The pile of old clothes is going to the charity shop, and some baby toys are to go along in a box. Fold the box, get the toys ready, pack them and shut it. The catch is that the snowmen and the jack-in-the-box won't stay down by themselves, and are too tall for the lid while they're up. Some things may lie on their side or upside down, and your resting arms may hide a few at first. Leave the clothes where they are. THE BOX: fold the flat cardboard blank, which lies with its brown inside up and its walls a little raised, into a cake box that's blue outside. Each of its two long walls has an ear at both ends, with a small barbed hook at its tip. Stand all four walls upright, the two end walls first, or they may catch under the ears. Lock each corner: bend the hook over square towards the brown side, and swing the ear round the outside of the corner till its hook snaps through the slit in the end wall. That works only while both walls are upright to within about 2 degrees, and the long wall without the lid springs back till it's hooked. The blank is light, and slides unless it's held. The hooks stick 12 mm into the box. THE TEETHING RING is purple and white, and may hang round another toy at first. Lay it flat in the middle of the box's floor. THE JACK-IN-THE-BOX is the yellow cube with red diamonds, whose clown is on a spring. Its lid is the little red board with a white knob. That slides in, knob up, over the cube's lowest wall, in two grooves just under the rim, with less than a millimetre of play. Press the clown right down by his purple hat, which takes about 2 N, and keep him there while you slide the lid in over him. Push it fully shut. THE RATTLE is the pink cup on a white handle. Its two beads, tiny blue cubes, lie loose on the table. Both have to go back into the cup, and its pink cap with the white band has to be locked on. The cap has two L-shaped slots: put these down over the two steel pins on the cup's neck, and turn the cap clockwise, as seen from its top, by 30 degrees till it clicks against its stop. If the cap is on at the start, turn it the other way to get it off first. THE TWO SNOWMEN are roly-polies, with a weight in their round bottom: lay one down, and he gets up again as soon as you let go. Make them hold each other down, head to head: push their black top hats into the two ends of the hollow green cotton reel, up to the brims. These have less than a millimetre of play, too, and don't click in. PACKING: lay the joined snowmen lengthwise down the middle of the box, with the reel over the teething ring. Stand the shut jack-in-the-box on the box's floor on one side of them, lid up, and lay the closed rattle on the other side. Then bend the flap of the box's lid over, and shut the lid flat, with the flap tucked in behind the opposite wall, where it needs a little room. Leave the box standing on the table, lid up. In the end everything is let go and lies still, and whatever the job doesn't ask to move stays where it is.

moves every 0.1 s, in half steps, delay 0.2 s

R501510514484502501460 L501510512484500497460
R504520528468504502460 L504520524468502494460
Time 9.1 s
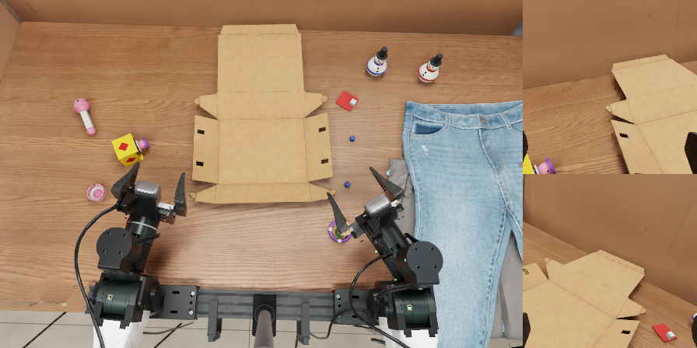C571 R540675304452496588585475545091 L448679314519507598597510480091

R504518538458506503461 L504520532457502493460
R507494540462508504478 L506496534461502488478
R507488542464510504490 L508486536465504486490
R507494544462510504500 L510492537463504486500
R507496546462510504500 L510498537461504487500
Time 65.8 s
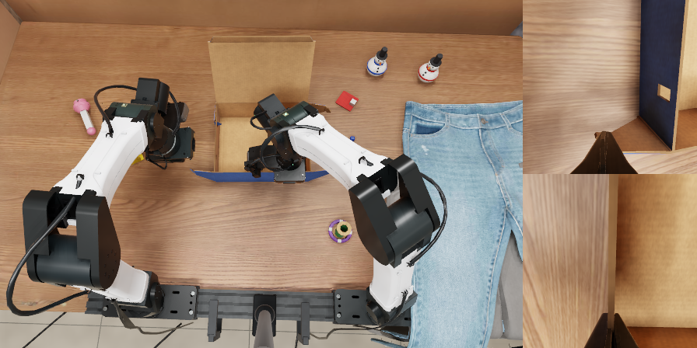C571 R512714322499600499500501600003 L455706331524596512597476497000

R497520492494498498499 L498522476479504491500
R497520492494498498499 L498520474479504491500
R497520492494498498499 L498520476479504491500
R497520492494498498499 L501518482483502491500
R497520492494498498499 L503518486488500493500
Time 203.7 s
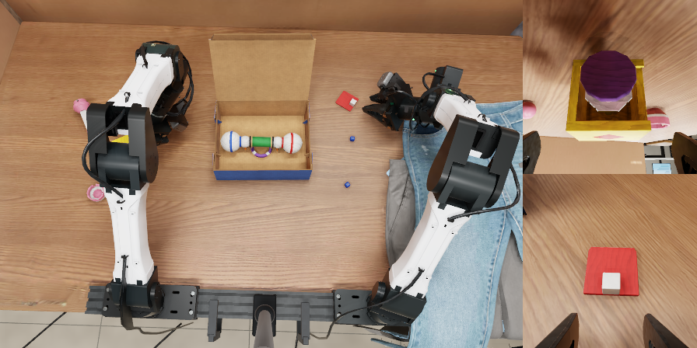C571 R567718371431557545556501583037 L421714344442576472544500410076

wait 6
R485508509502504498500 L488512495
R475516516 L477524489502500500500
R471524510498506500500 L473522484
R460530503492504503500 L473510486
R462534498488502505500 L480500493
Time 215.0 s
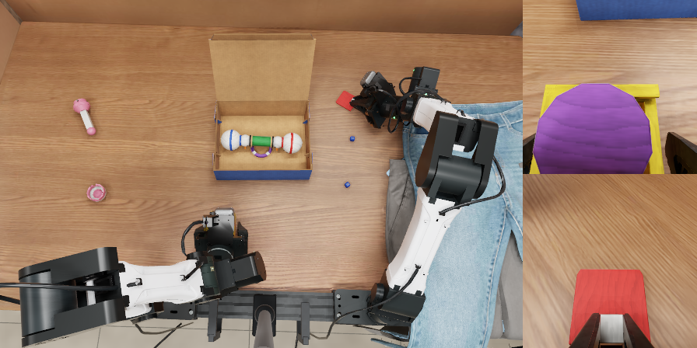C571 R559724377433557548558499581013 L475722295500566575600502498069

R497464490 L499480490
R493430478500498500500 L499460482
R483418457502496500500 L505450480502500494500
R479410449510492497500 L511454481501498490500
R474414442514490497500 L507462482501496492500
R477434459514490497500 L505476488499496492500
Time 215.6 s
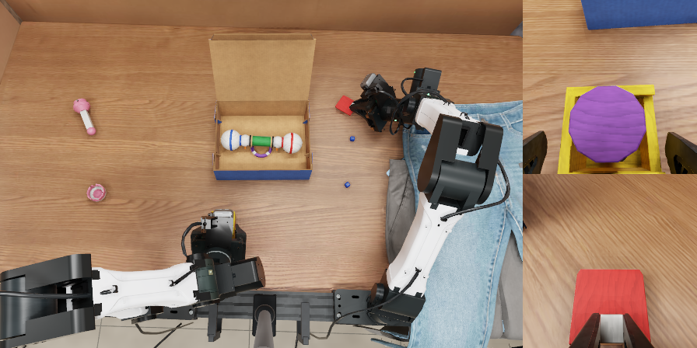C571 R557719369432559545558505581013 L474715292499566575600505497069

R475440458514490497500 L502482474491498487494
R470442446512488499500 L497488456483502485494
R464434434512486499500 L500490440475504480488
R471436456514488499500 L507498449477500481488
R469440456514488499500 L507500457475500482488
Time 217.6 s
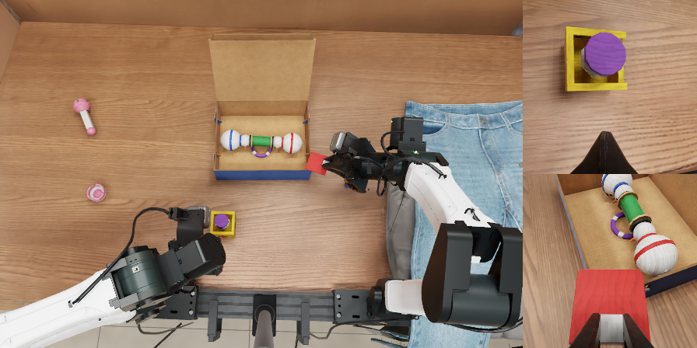C571 R531700320425559528534499594013 L472703281529587539595469498000

R461480450504488504500 L519492487471526484500
R456486443504488504500 L518490497469524482500
R448486435504486502500 L518488507467524480500
R463486456504492502500 L522490497473526482500
R461496460504492502500 L525488508472526478500
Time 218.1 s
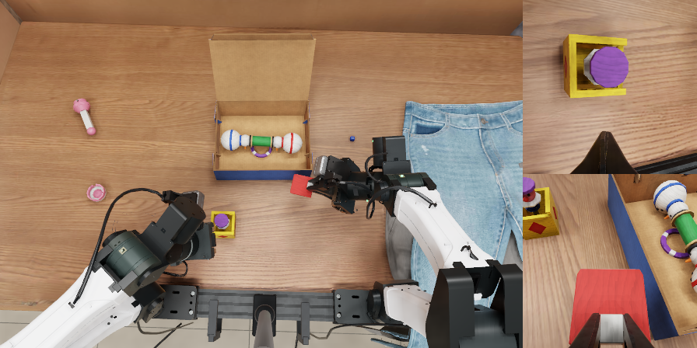C571 R522699308422559520524498597013 L471701284536589527593463500000

R455506457502490500500 L524482527472524476500
R446512443500486500500 L523480545470522474500
R463506462500492500500 L524482529478522475500
R464518476500494500500 L525498512486520477500
R461528487502492500500 L524508498491516481500
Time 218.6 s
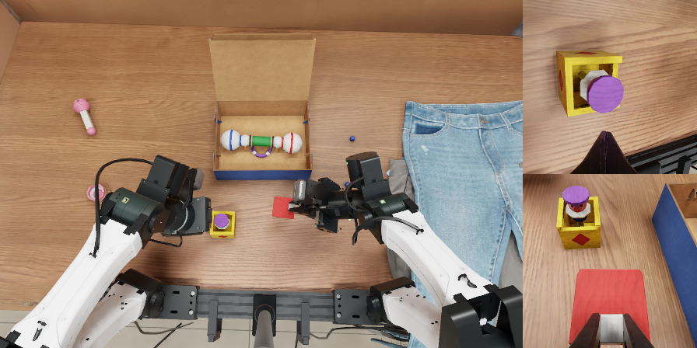C571 R512701297420558512512497599013 L471700292542590508590457501000

R459538483498492498500 L520516499491510485500
R469540482496494498500 L516518497491506487500
R477528489496496498500 L514518493491504487500
R480520495 L511516487489504489500
R480512499 L509516481487502491500
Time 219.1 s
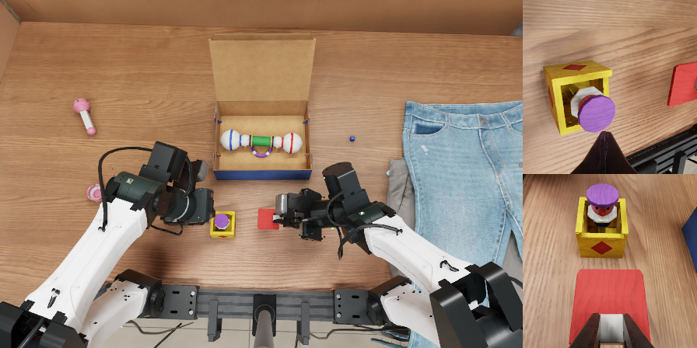C571 R504708293419558506504496600013 L473701296548588505588452495000

R482510501 L509516479487502491500
R484510501 L509514479487502491500
R486510501 L509514479487502491500
R486510501 L509514481487502491500
R486510503 L507510486490502493500
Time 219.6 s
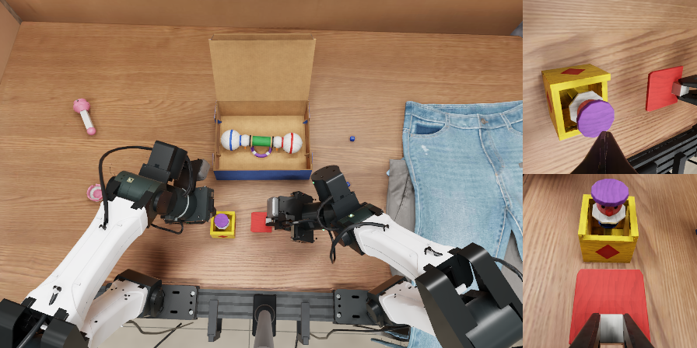C571 R500711293419558505503496600013 L473701295548587504587452495000

R488508503 L505504490494500494500
R494504502 L504500496
hold
R498496504
R498496502
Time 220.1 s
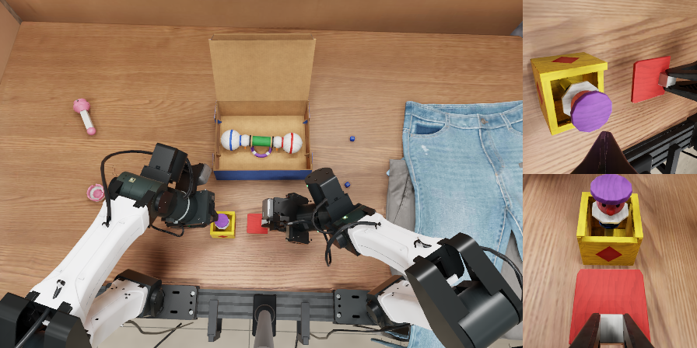C571 R499713292419559505504497600013 L474703293552586499586448497000

R498496502
R498496502
R498496502
R498496502
hold
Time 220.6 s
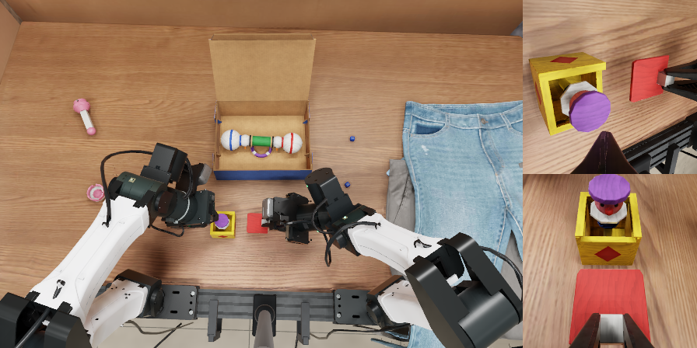C571 R498713293419559506505497600013 L474703293552585499585448497000

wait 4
L498520502498500502500
L498536502
L496542498494500504500
L496536494494500504500
R494500500500498502500 L496530498
R488504501500498504500 L496532496
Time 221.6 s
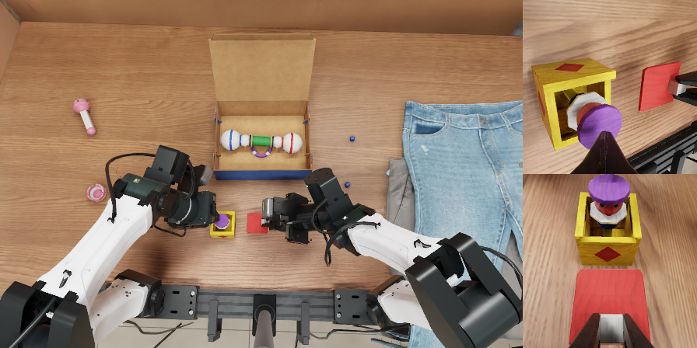C571 R498713293419559506505497600013 L474708294552586499585448498000

R484508499496498506500 L496536496
R486518495490498505500 L496536496
R493520488488498501500 L496528494
R495516486488496501500 L496524494
R493510488490496501500 L496524494
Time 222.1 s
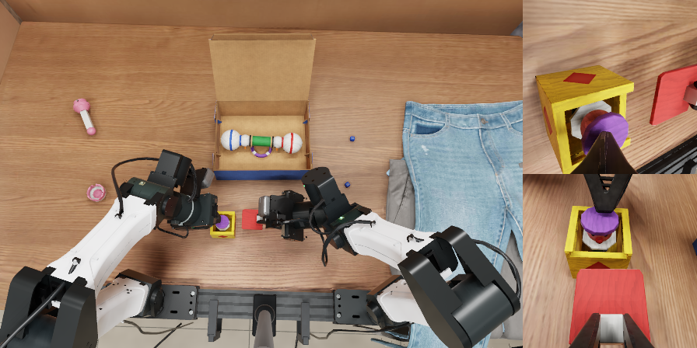C571 R496713294417556507504494600013 L474713294552585500585448498000

R493510488492496501500 L496524494
R489506491494498500500 L496520494
R490506493494498500500 L496518494
R490508495494498500500 L496518494
R490510499494500498500 L496520494
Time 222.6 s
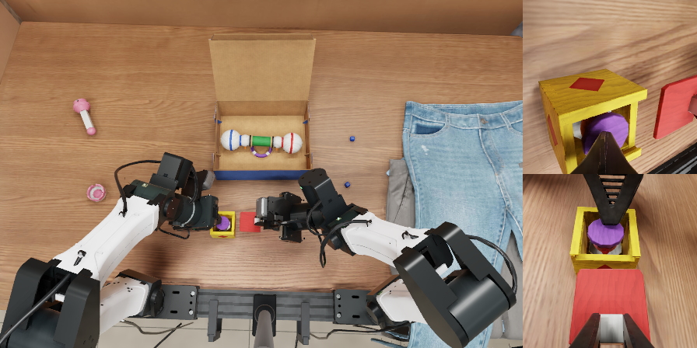C571 R494713293417555505503495600013 L474716294552585500585448498000

R492508499 L496520494
R494506502 L496520494
R496504506 L496516494
R496504506 L493516492496500504500
R496504506 L493516492494500504500
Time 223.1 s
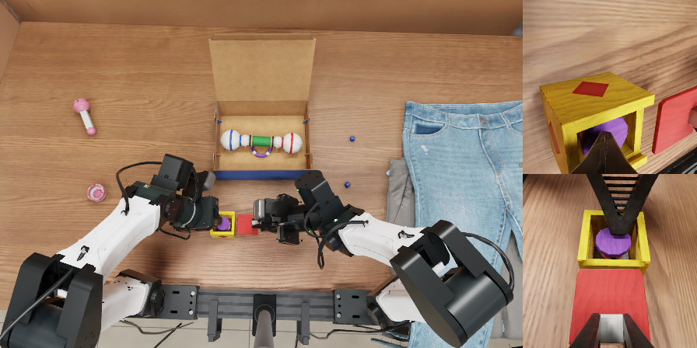C571 R493713292417555504503497600013 L475717294553585500585447497000

R496504506 L493514492494500504500
R496502506 L493514492496500506500
R496498506 L493514492496500506500
R498498504 L493514492496500506500
L493514492496502506500
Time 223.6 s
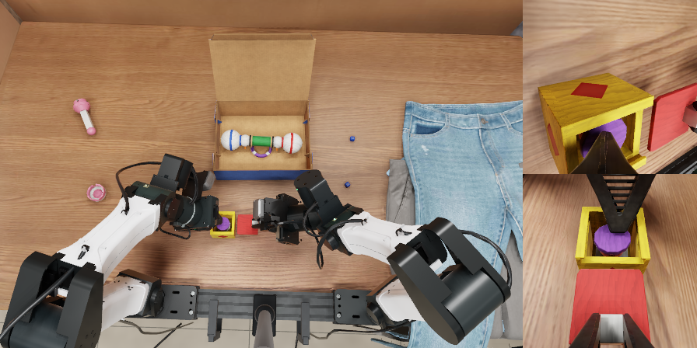C571 R493714292417556504503498600013 L475717295553585500585447498000

L493514492496502506500
L493512492496502504500
L493512492496502504500
L493512492496502506500
L493514492498502506500
L493512492498502506500
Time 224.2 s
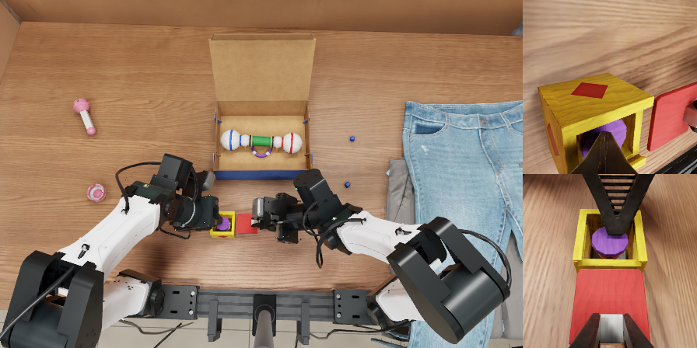C571 R493714293417556504503498600013 L475717295554584500584446499000

L493514492498502506500
R498502500 L493514492498502506500
L493514492498502506500
R496502500 L493514492496502506500
R494502500 L491514493496502506500
R496500500 L491514493498502506500
L493512492498502506500
L493514492498502506500
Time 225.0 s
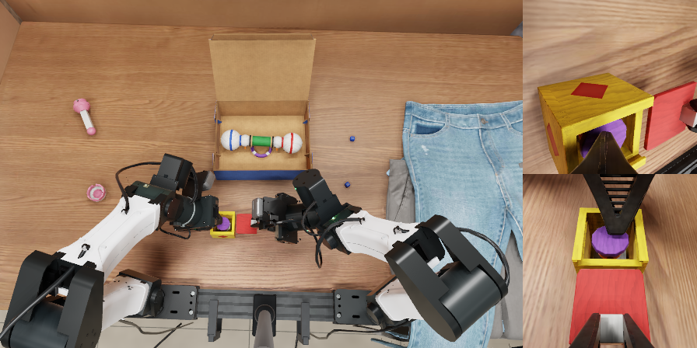C571 R492715293417556503503498600013 L475717295554584500584446499000

L493514492498502506500
L493514492498502506500
L493514492498502506500
L491514493498502506500
L491514493496502506500
L493514492498502506500
L493512492498502506500
L493514492498502506500
L493514492498502506500
L491514493498502506500
L491514493498502506500
L493514492498502506500
R498500500 L493514492498502506500
R498498500 L493514492498502506500
R494500500 L491514493498502506500
R492500501 L491514493498502506500
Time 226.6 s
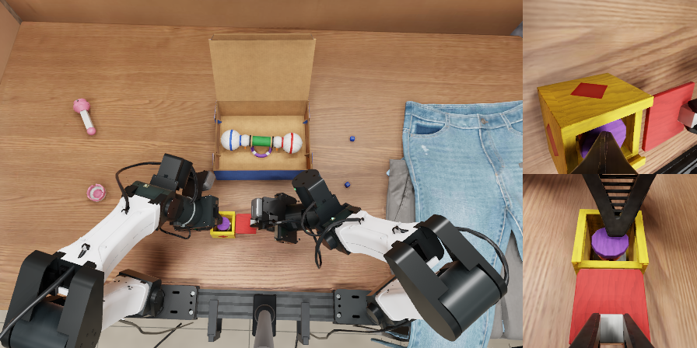C571 R492714293417556504503498600013 L475717295554584500584446499000

R490500501 L493514490498502506500
R490502503 L493514492498502506500
R490502503 L491514493498502506500
R488502503 L491514493499502508500
R492502503 L493514492499502508500
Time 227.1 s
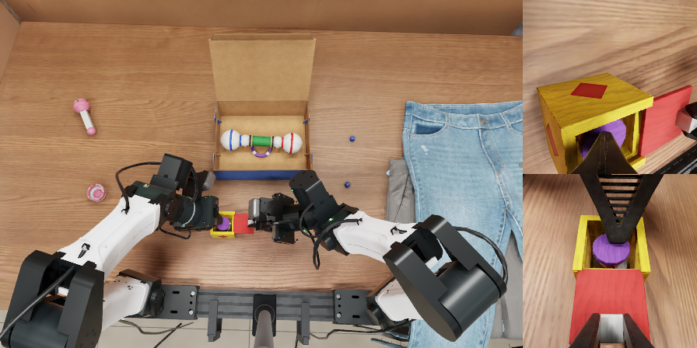C571 R490714293417556504503497600013 L475717295554584500584446499000

R494500500 L491514493498502506500
R496500500 L491514493499500508500
R496500500 L491514493499502508500
L491514493499500508500
L490514495498500506500
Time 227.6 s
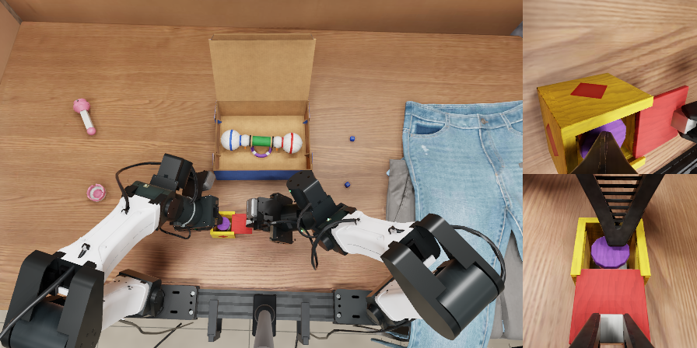C571 R490714293417556504504498600013 L475717295554584500584446499000

L490514493499500508500
L491514493499502508500
L491514493499502508500
L491512493499500508500
L491514493499500508500
L490514495499500508500
L490514493499500508500
R492500501 L490514493499502508500
R484500499 L491514493499502508500
R480498499 L491512493499502508500
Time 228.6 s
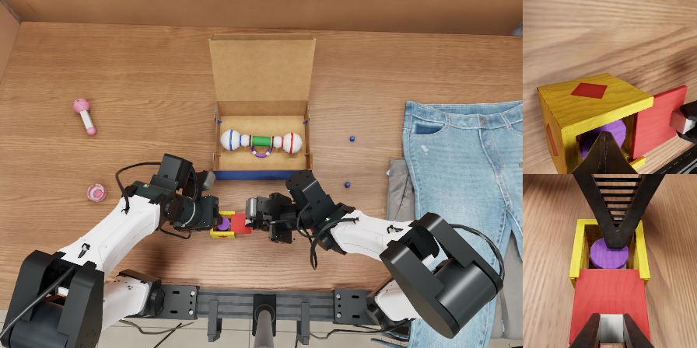C571 R489714293417556504503498600013 L475717295554584500584446499000

R478498501 L490514493499502508500
R486498501 L490514495499502508500
R492500501 L490512495499502508500
L494496494499502508500
L498480496499502508500
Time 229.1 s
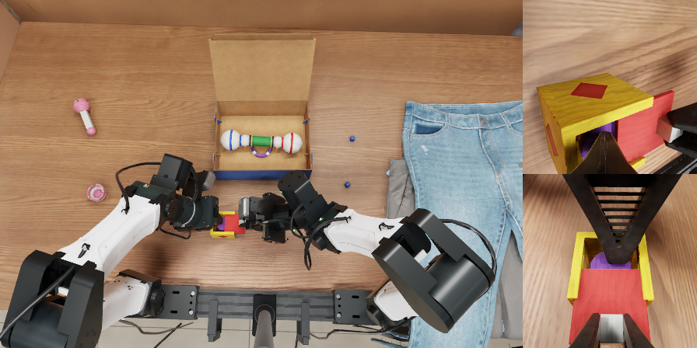C571 R486714293417556503503498600013 L475717295554584500584446499000

L500462502500502506500
L505448510504502504500
L509452519510502501500
L514460525514502497500
L493468518510502497500
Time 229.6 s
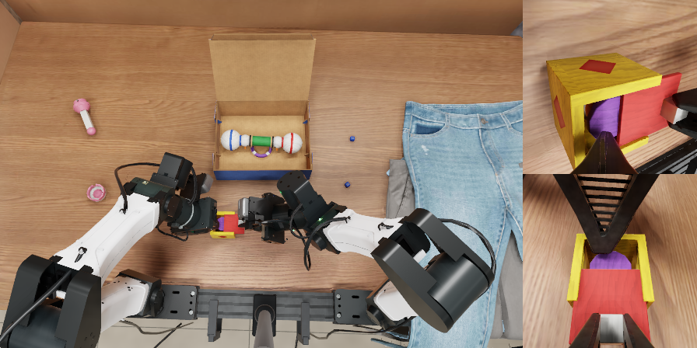C571 R485714293417556503503498600013 L473715292549587495587451502000

L475470514508500499500
L477470520512502497500
L479470523516504497500
L479472521516506497500
L479472521516506497500
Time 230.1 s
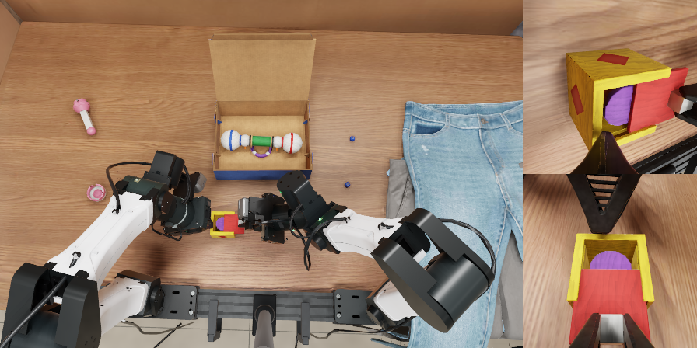C571 R485714293417556503503498600013 L469714292548587495588452505000

L483472521516508497500
L491474521514508497500
L497480520514506497500
L499484522514506497500
L499490520512504497500
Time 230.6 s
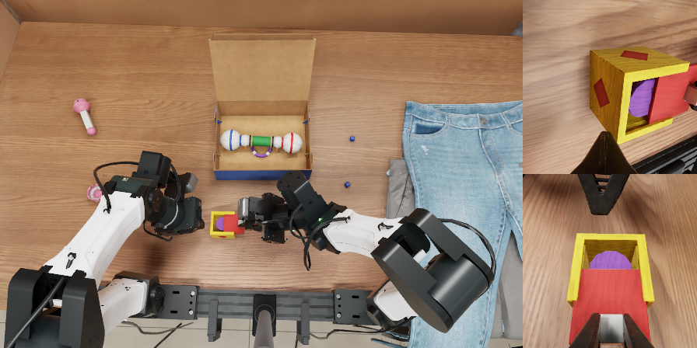C571 R485714293417556503503498600013 L465714291548588495588452504000

L499496518512504497500
L499496514508504497500
L500496506
L500494504
L502492504
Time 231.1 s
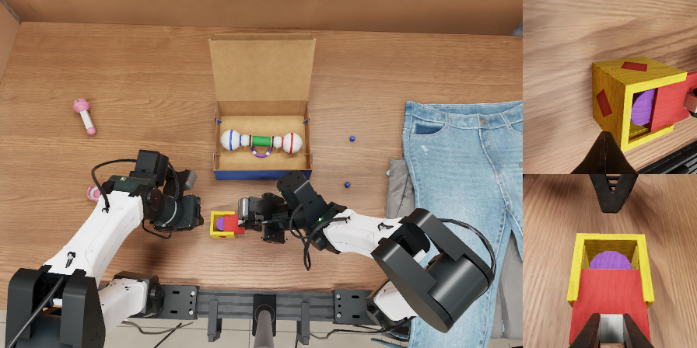C571 R485714293417556503503498600013 L464714293548588497588452501000

L502492504
L502492504
L502492504
L502492504
L502494504
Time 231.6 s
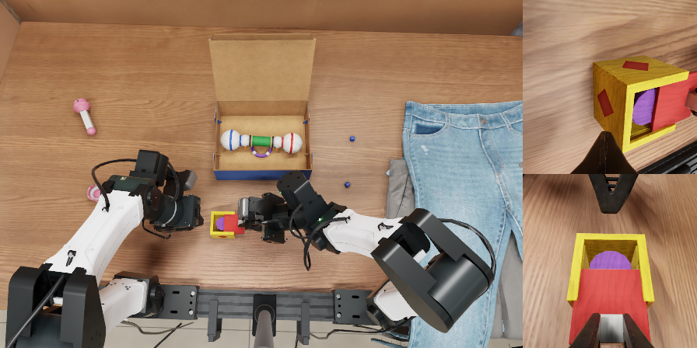C571 R485714293417556503503498600013 L464714293548588497588452500000

L502494506
L502494506
L502494506
L502494506
L506504506
L510516505
L510528501
L507542490
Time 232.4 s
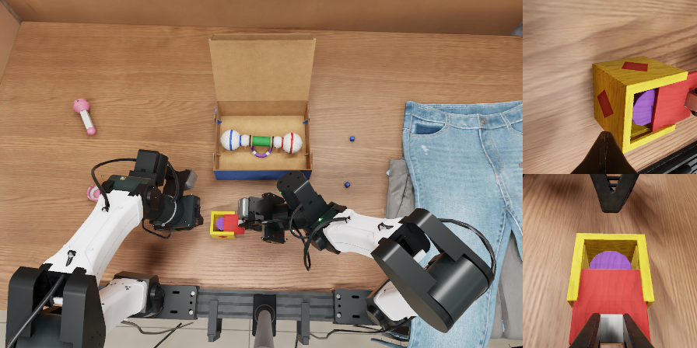C571 R485714293417556503503498600013 L465714295549587500587451498000

L504540476488498501500
L502530474488498501500
L503518478490500501500
L503518480492500501500
L509518479492500501500
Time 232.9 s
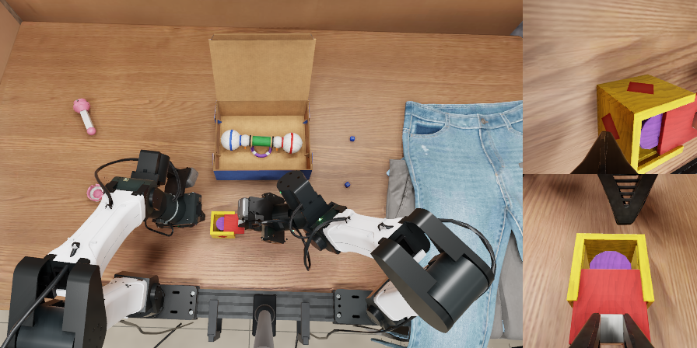C571 R485714293417556503503498600013 L465717297549587502587451498000

L515518479492500501500
R490498501 L517514483492500501500
R478498501 L515512485492498501500
R468498500 L515512485492498501500
R466500498 L515512487494498500500
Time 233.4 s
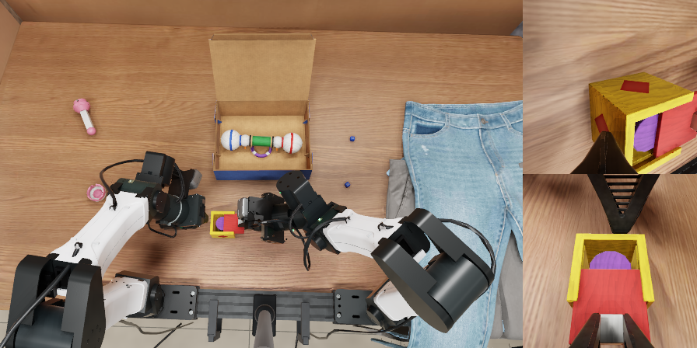C571 R484714293417556504503497600013 L467718296549587501587451498000

R472500498 L513512485494498500500
R478500495 L513512485492498501500
R480500495 L515510485492500501500
R480500495 L513510485494500500500
R476498494 L513508485494500498500
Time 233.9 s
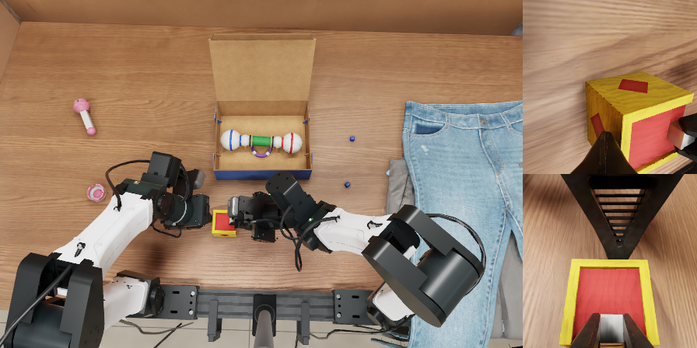C571 R480714294418557505504497600013 L469718296548587501587452499000

R472498494 L513506485494502494500
R470498494 L517504483493502492500
R473498492498494502500 L519504483493504490500
R475498492498494502500 L523502480493504488500
R477498491498494502500 L523500480491504489500
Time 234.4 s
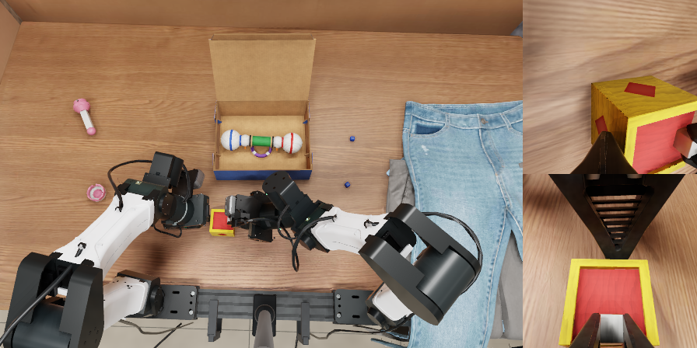C571 R479714294418557506506498600013 L467719296544590503590456500000

R477498491500494502500 L523500480491504489500
R477498491500494502500 L523500480493506486500
R477498491500494502500 L523498480493506486500
R477498491500494502500 L523500480491506487500
R477498491500494502500 L525500480491504487500
R477498491500494502500 L525498480493504486500
R477498491500494502500 L525498480493504486500
R477498491500494502500 L525498480493506486500
R477498491500494502500 L525498480493506486500
R479498491500494502500 L525498480493506486500
R479498491498494502500 L525498480493506486500
R479498491500494502500 L525498480493506486500
R488498495500494502500 L511498489493506486500
R496496498498494502500 L498498498493506486500
R496496498500494502520 L500498500493506486500
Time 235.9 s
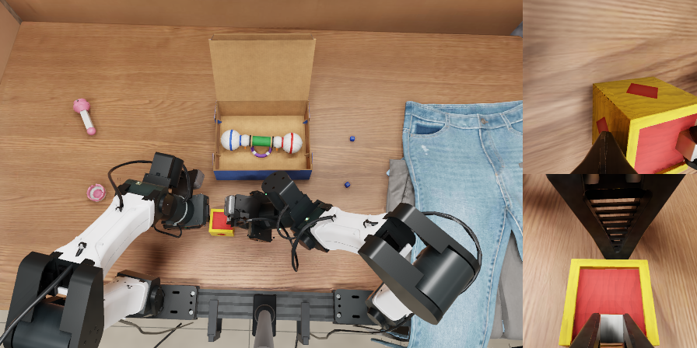C571 R479714294418557506506498600013 L467720296544590503590456501000

R494496496498494502520 L504494502497506490500
R496500494498494502511 L503492508502504496500
R499504492498494500500 L499492510
R501504492498494500500 L497494512
R501504492496494500500 L495494512
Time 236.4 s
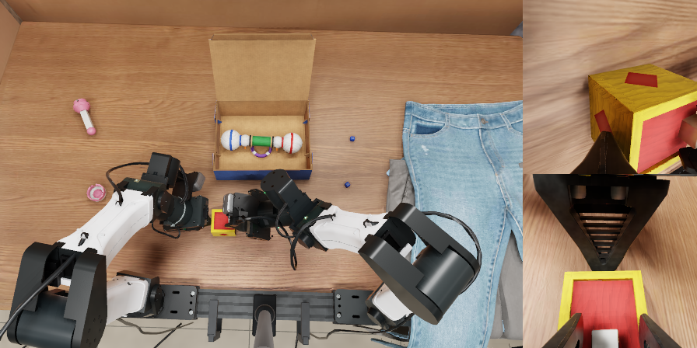C571 R478713295418556506506497600032 L468720294549587497587451500000

R499504492496494500500 L491474513
R499504490496494500500 L484454507
R500504494 L485438509
R502502496 L485430515512500499500
R526486496 L489450517512502499500
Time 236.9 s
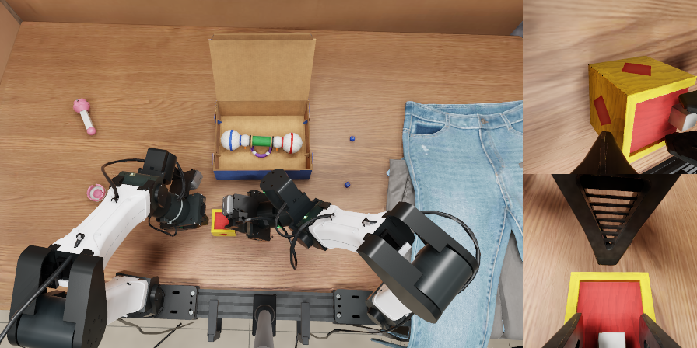C571 R478713294417556503503498600032 L466714294549587494587451502000

R552468497 L495474512510502499500
R562458500 L467494512511496509540
R558452498508500505500 L437500514515488517540
R555462490506498504500 L415504518520484525540
R531484488501498492540 L407510516520486529525
